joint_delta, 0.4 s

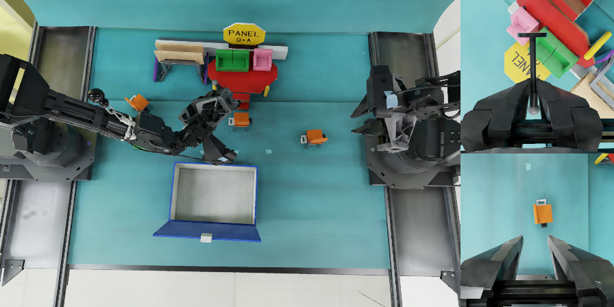R joints -9 -52 49 4 64 -9, 16 -270 220, 2 48 -88, 100 -1 1, 27. L joints -7 12 25 76 56 9, 111 23 154, 76 -43 -50, -6 71 -70, 4. Camera -205 1 869, 22 0 -97, 2 -100 0

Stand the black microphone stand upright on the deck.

R500500500500500500501 L567585495713524687496
